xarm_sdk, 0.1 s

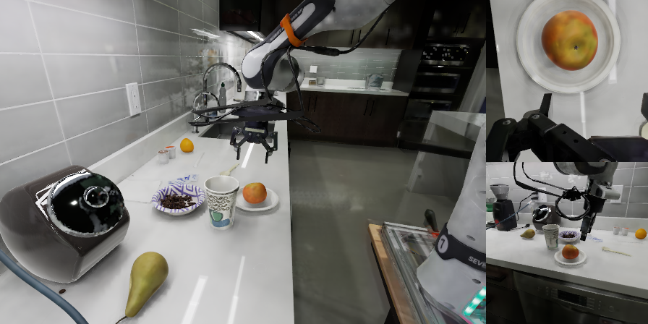R 514 -218 107, 1 20 -98, 100 5 2, 89. Camera 368 491 422, 22 -89 -40, -97 -26 4
arm.set_servo_cartesian([513.9, -217.5, 107.4, 178.8, -11.3, 93.2])
arm.set_gripper_position(850)

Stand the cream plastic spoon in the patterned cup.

arm.set_servo_cartesian([540.9, -258.4, 102.0, 179.5, -14.0, 90.7])
